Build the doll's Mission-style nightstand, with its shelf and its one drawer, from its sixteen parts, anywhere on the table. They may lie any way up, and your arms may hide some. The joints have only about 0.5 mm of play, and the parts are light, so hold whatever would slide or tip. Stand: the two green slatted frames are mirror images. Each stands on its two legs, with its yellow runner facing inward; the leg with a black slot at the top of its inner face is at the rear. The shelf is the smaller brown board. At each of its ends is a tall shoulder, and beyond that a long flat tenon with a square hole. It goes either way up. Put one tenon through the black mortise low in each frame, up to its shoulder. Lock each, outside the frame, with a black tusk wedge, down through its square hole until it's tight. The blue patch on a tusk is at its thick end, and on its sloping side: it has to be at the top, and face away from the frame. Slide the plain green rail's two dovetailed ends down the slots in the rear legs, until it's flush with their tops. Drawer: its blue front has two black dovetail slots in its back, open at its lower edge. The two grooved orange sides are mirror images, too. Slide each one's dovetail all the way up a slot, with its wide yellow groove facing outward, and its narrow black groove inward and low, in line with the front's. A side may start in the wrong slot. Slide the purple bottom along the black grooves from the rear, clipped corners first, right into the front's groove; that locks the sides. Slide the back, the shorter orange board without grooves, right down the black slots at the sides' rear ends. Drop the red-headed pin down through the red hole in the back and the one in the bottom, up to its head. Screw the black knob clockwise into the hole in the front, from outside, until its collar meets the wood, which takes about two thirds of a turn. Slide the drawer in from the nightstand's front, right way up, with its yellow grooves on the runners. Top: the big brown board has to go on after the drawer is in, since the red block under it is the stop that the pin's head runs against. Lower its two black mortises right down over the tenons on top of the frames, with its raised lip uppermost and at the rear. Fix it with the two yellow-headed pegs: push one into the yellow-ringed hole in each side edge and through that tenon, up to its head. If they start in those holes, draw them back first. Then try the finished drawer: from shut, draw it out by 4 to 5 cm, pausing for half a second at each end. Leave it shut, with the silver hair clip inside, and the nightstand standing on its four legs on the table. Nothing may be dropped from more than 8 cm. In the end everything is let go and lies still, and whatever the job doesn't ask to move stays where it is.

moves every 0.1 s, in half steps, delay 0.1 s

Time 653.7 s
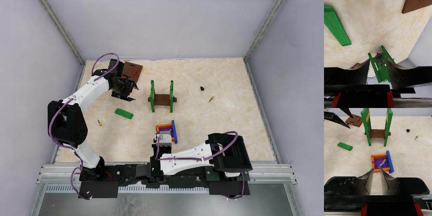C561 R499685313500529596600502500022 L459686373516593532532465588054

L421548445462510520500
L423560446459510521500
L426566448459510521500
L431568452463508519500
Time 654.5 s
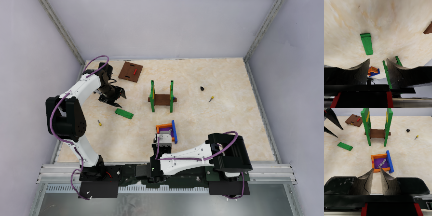C561 R499685313500529596600502500022 L441695367506599512539486591054

L471552461478504512500
L475550462479504510500
L478552461479502510500
L478552464479502510500
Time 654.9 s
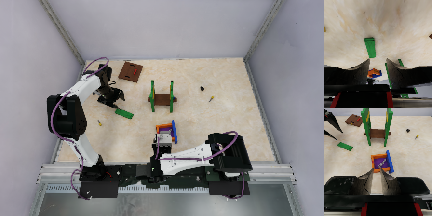C561 R499685313500529596600502500022 L439698365505599509540490591054

L481552468480502508500
L480550472482502509500
L480548472483500508500
L482542473484500509500
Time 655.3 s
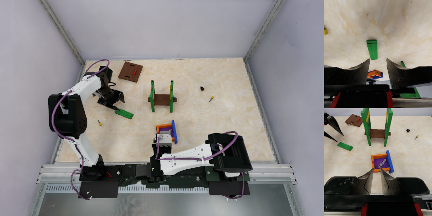C561 R499685313500529596600502500022 L439701364504600507541492591054

L483536472486500507500
L485532473486500507500
L486532474486502507500
L486530474486502507500
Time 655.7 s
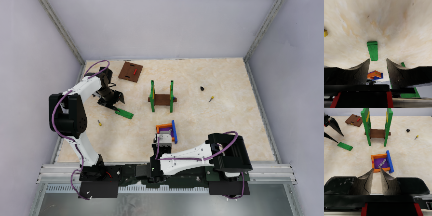C561 R499685313500529596600502500022 L438702364503600506540493591054

L486530474486500507500
L488528475486500507500
L492518480488500504500
L496508488493500503500
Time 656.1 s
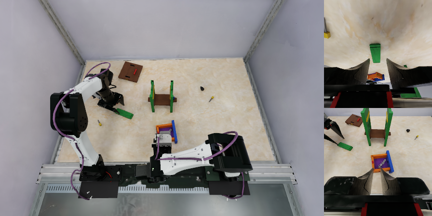C561 R499685313500529596600502500022 L437706362501600502541498591054

L497500493
L499496494
L500496493
L501496496
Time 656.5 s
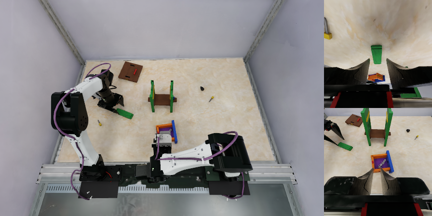C561 R499685313500529596600502500022 L436706362500600501541499591054

L501496498
hold
hold
hold
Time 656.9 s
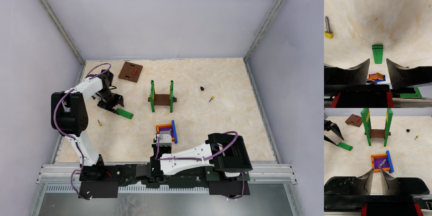C561 R499685313500529596600502500022 L436706361500600500541500591054

L501498503
L501498503
L501498503
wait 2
L501508503
L501518503
L501524503
L501522503
L500524507
L502526508
